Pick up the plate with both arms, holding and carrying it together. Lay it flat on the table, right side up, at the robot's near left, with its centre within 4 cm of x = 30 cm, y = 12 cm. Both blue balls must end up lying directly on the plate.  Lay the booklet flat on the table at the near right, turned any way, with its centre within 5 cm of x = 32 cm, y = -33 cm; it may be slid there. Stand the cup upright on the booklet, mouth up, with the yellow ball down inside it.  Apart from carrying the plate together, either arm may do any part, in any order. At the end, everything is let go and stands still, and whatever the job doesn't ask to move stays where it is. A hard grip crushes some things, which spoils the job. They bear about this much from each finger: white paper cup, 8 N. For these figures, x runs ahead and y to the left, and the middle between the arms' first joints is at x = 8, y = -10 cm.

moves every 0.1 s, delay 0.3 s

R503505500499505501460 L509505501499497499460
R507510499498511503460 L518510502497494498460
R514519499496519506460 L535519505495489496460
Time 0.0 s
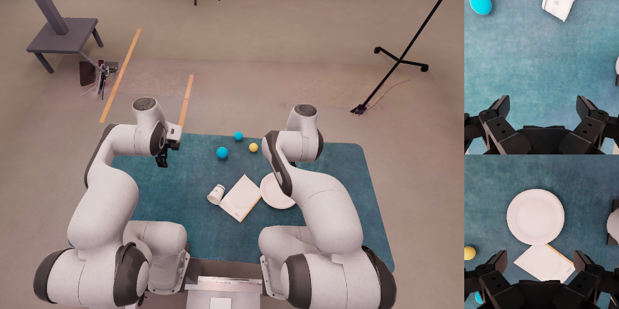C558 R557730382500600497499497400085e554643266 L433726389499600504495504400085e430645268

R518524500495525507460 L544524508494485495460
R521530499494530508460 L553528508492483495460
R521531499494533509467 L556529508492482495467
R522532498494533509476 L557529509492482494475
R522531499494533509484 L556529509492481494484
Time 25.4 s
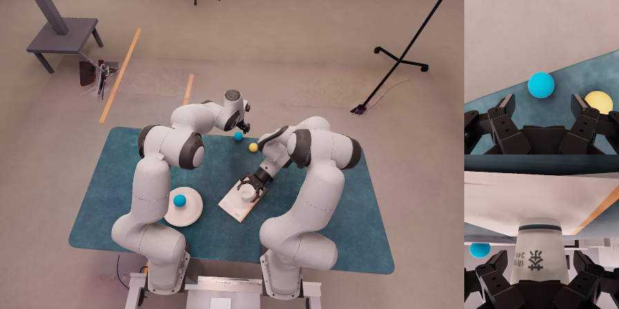C558 R514791372434539436570500429084e570660358 L508779466509598519591499458072e453665362

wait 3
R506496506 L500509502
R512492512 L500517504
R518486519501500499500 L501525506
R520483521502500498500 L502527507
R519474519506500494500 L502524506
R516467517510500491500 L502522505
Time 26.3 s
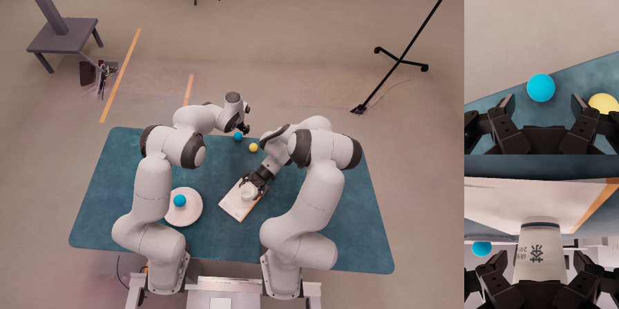C558 R518788375434539436570500429084e570659356 L508784467509598519591500459072e453667364

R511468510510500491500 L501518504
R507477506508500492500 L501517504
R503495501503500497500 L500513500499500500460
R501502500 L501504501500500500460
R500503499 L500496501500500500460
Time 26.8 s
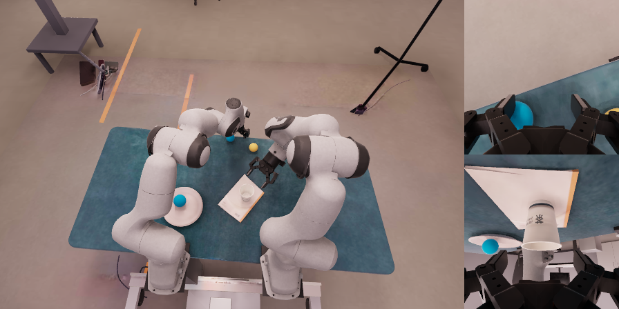C558 R526774384441555442570500429084e566648344 L509795470509598519591500458072e456675369

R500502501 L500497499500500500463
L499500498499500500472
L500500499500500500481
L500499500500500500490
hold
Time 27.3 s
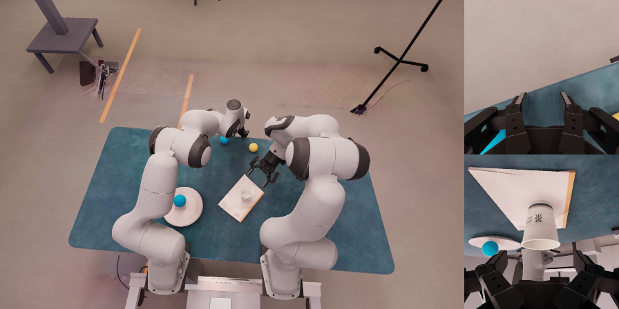C558 R527773384442557442570500429084e565647342 L509797470509598519591500458038e456677370

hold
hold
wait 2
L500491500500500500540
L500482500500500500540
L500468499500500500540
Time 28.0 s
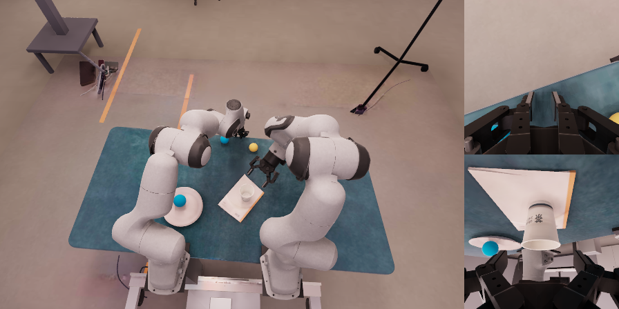C558 R527774384441557442570500429084e565647342 L509797470509598519591500458023e456676370

L500462498499500500538
L484470489499492498530
L467481481498483497521
L456493476499480497513
L460493477500480497505
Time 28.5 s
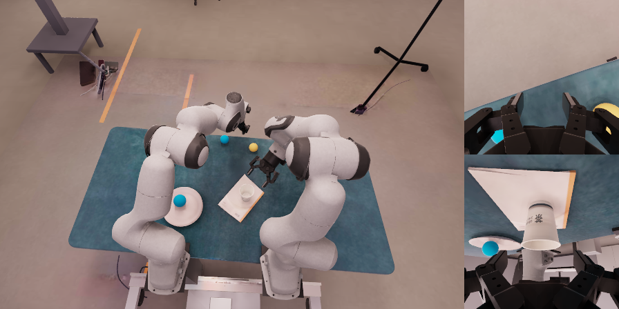C558 R527774384441557442570500429084e565647342 L509784469509598519592499461055e454669365

L473494482500484497500
L480496487500489498500
L493499496500495499500
hold
L502501501
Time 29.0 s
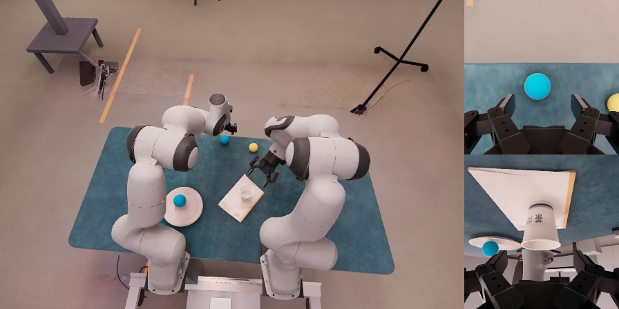C558 R527774384441557442570500429084e565647342 L490779460507598519600494493072e449657356

hold
hold
hold
hold
hold
hold
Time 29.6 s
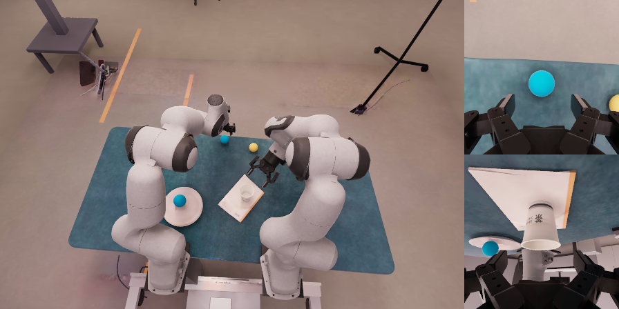C558 R527774384441557442570500429084e565647342 L488779459507598519600493496072e448657355

L500508502
L500517504
L500526506
L500528507
L500525507
L501522506
L501519505
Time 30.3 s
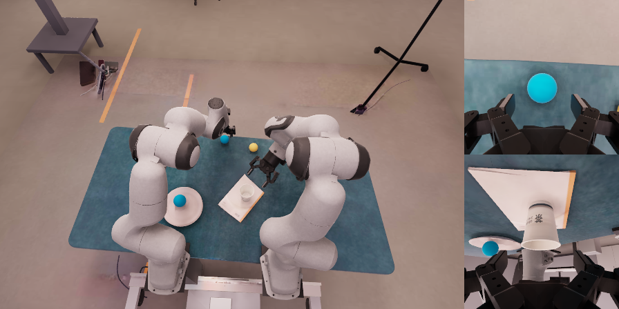C558 R527774384441557442570500429085e565647342 L489786461507598519600493496072e449661359

L501517505
L501509503500501500460
L501502501500501500460
L500497500500500500460
L499498499500500500463
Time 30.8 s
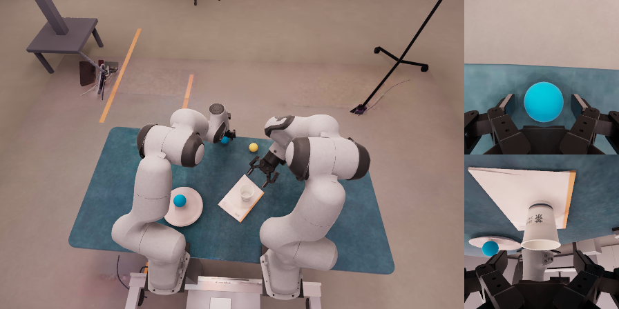C558 R527774384441557442570500429085e565647342 L489797463508598519600493496071e451667365

L499499499500500501472
L500500499500500501481
L500500499500500500483
L500500500500500500483
L499500500500500500483
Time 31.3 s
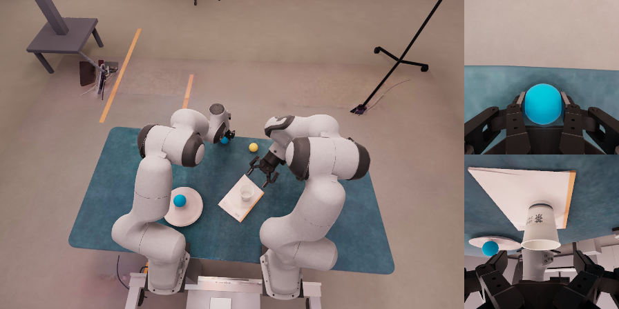C558 R527774384441557442570500429085e565647342 L489797464507598519600493495040e451668365

hold
hold
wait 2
R500500508503499498487 L499489498
R500501517506498496487 L498478496
R500500532511495492491 L496460487499499500490
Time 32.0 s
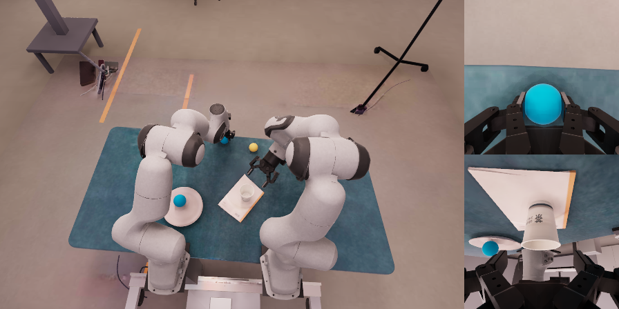C558 R527774384441557442570500429085e565647342 L489797463507598519600493495040e451667364

R500501541515493489500 L493450481
R500501551518492487500 L487456463495496501490
R501502553519492486500 L482468449491494503490
R502503556520492486500 L479488438489492504490
R501504556520492486500 L480496438489491503490
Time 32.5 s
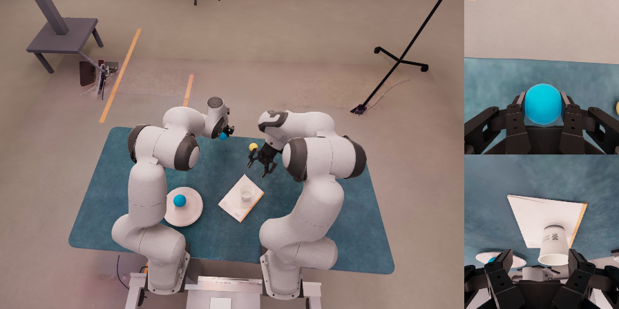C558 R528774400454574451576504435071e562647342 L487780458507598518600494497040e448657355

R501504556519492486500 L478501437489490503490
R502504557520492486500 L477500438489490503490
R503503553518493488500 L478498438489491503490
R503503547516493489500 L479499437488491503490
R503502534512495491500 L479499438488491503490
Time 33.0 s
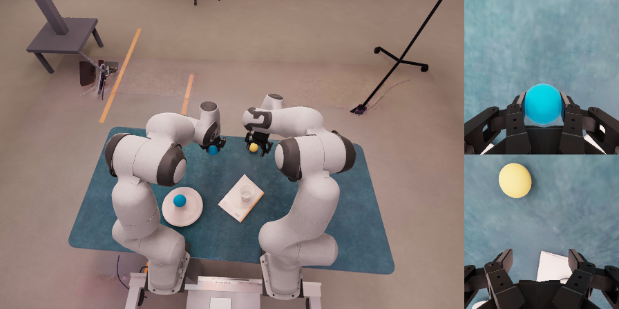C558 R529775430482596478586504449071e558649345 L474775426498600498599502513040e442644337

R501501525509497493500 L479498438489491503490
R501500510504499496500 L479498438489491503490
R501499504 L479498438489491503490
L479499439489491503490
L479499439489491503490
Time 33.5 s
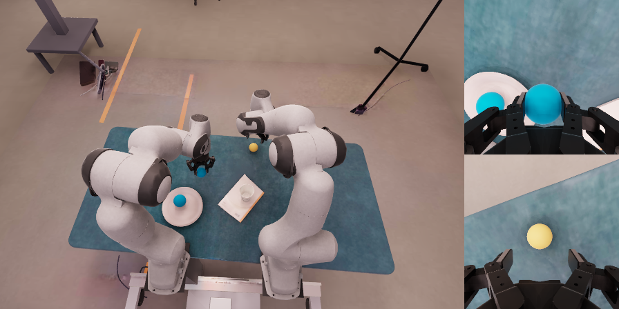C558 R530776449499600500591501458071e554652350 L461775393493597476595514528040e436638321

L481506443490492503490
L483512450492493502490
L489528467495495501490
L493539480
L498539492
